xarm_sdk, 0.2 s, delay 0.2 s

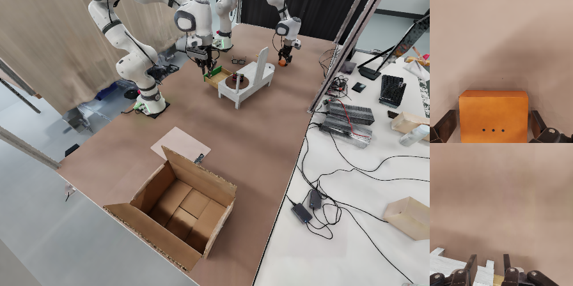R 322 -325 272, 0 0 -100, -100 -1 0, 36. L 617 497 6, -1 2 -100, 81 -58 -2, 88. Camera 853 -1111 864, -31 50 -81, 86 51 -2
right.set_servo_cartesian([321.7, -324.7, 272.5, 179.8, -0.1, -89.1])
right.set_gripper_position(349)
left.set_servo_cartesian([616.7, 497.2, 6.5, -179.1, -0.5, 54.6])
left.set_gripper_position(847)

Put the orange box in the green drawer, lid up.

right.set_servo_cartesian([321.7, -324.8, 272.5, 179.9, -0.1, -89.2])
right.set_gripper_position(346)
left.set_servo_cartesian([617.5, 496.2, 6.1, -179.8, 0.1, 54.6])
left.set_gripper_position(320)
